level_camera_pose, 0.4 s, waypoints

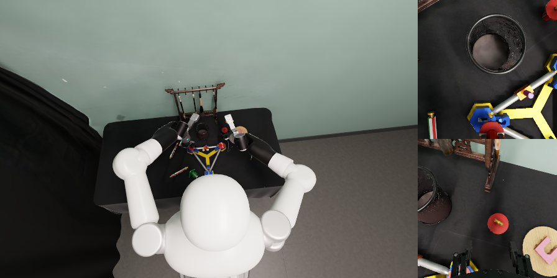R 91 1181 615, -27 75 61, 92 2 38, 57. L -141 1169 521, 12 99 10, 91 -7 -41, 18. Camera 1267, -2 90 44, 100 2 0
R523795404473575561592502538057 L465792380512599510591493459018

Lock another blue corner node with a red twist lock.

R523796407478577559594501535058 L463796381508599511591497459000
